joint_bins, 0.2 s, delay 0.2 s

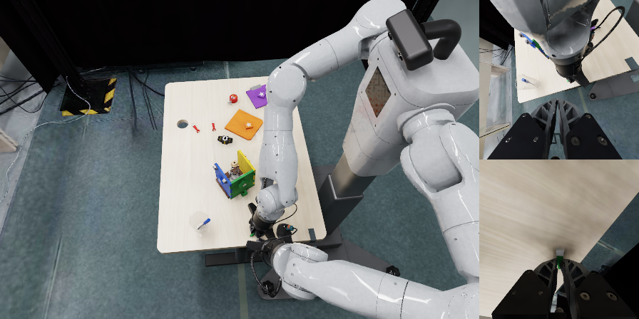R joints -18 -105 -39 -64 -32 -13 43, 358 161 14, 24 11 -96, -41 91 1, 8. L joints -30 -6 61 -113 -10 -5 -34, 353 240 177, 27 -47 -84, -88 23 -41, 0. Camera 428 470 1071, -4 -50 -86, -100 9 0

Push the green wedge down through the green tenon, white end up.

140 134 134 111 133 130 135 0 128 128 128 128 128 128 128 78
